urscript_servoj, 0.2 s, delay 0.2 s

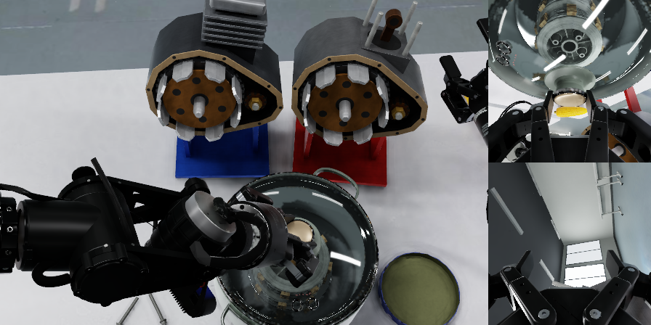R joints 48 -14 40 28 -17 23 27, 645 -235 258, 93 34 13, 4 27 -96, 87. L joints -97 23 14 -104 -118 24 -22, 362 4 189, 33 -45 -83, 81 59 0, 45. Camera 96 67 902, 46 1 -89, 3 -100 0
servoj([0.8356, -0.2453, 0.6978, 0.4957, -0.3027, 0.4085, 0.4779]) # right
rq_move(0) # right
servoj([-1.6905, 0.4060, 0.2369, -1.8105, -2.0629, 0.4272, -0.3844]) # left
rq_move(124) # left

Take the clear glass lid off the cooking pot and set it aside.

servoj([-1.7609, 0.5974, 0.2152, -1.9030, -2.0938, 0.4810, -0.3420]) # left
rq_move(255) # left
